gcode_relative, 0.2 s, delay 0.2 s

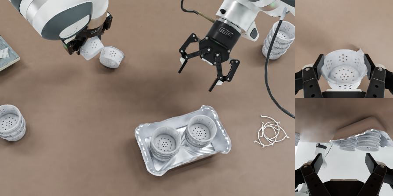R 464 -153 125, -69 45 -56, -44 -88 -16, 87. L 575 133 106, 21 11 -97, 69 -72 7, 68. Camera 2 -2 867, 48 -4 -88, 4 -100 7

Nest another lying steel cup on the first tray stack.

T1 G91 G1 X22.7 Y18.6 Z-1.6 A0.5 B-3.9 C0.2 S87.3
T2 G91 G1 X-20.0 Y-20.6 Z7.1 A3.7 B-4.6 C-5.2 S27.5
